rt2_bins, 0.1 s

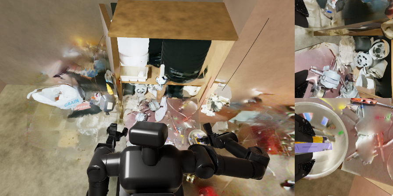R 298 -442 61, 38 11 -92, 27 -96 0, 20. L 376 228 181, 80 -11 -58, -15 -99 -2, 82. Camera -154 16 1389, 55 -1 -83, -3 -100 0

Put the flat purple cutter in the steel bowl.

0 129 127 123 128 128 128 255 128 128 128 128 128 128 0
